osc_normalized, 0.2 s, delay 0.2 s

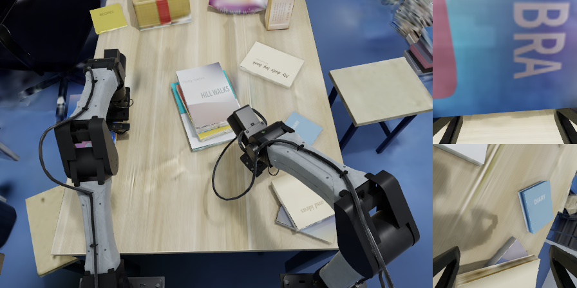R 346 -145 92, 45 -33 -83, 46 -71 53, 97. L 506 309 18, 6 18 -98, 99 8 8, 98. Camera -35 9 842, 47 0 -88, -2 -100 -1

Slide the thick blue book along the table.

[-0.025, -0.078, -0.007, 0.079, 0.041, -0.144, -1.00, 0.006, -0.072, 0.012, -0.007, -0.001, -0.011, -1.00]
